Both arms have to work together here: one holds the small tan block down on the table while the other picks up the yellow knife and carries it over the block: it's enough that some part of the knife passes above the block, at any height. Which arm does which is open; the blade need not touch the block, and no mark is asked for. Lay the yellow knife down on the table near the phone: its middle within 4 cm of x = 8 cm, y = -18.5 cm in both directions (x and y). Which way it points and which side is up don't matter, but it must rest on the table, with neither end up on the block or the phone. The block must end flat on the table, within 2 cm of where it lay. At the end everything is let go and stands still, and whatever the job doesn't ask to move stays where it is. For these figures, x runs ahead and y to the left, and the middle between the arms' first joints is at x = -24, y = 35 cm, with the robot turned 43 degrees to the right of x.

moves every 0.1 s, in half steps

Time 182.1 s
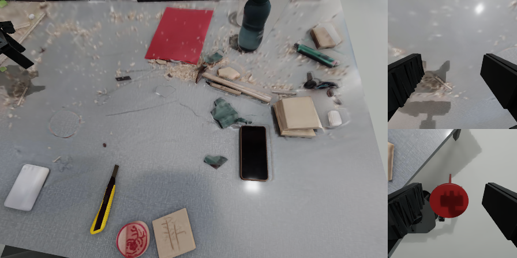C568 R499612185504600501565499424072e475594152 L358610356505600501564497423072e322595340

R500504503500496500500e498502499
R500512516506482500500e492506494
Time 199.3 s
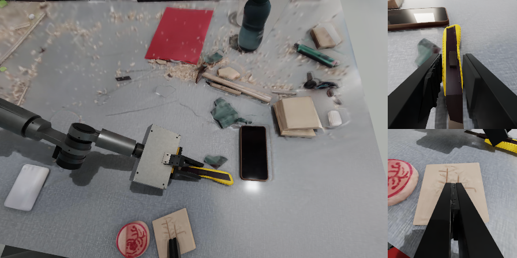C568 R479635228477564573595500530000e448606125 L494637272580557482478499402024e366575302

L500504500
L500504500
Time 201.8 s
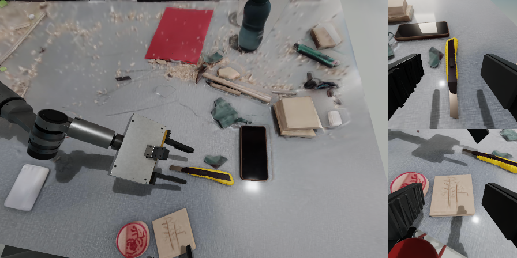C568 R480622224477564573595500530072e452604123 L487624273580557482478499402072e362575319

R504488493 L492488504
hold
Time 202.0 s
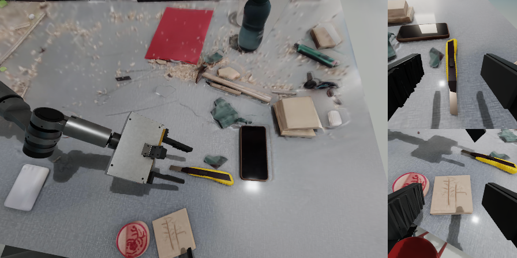C568 R480621223477564573595499530072e453603122 L486623273580557482478499402072e362575320

hold
hold
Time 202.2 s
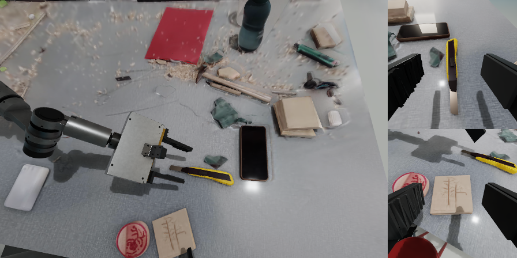C568 R480621223477564573595499530072e453603122 L486623273580557482478499402072e362575320

hold
hold
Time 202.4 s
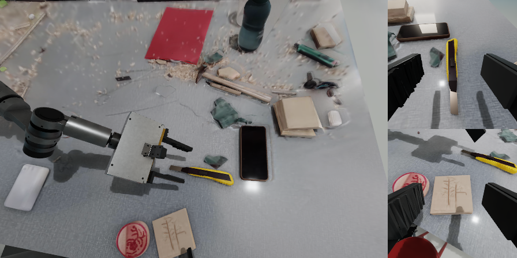C568 R480621223477564573595499530072e453603122 L486623273580557482478499402072e362575320

hold
hold
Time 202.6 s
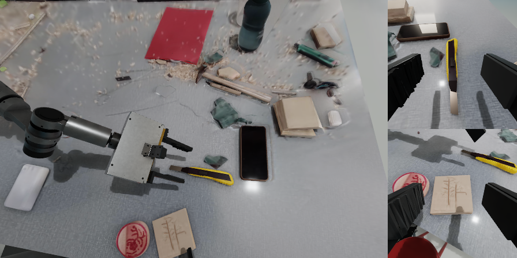C568 R480621223477564573595499530072e453603122 L486623273580557482478499402072e362575320

hold
hold
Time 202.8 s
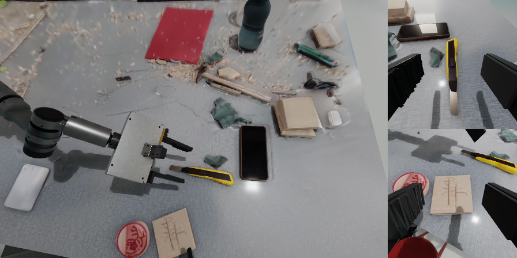C568 R480621223477564573595499530072e453603122 L486623273580557482478499402072e362575320

hold
hold
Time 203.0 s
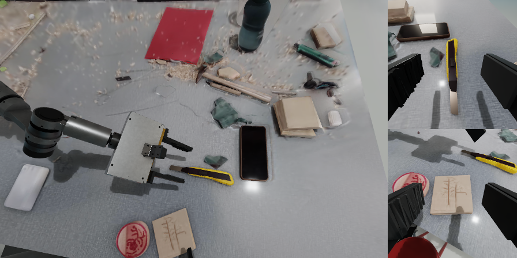C568 R480621223477564573595499530072e453603122 L486623273580557482478499402072e362575320

hold
hold
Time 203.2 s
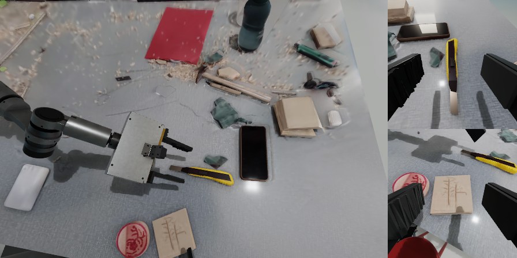C568 R480621223477564573595499530072e453603122 L486623273580557482478499402072e362575320

done
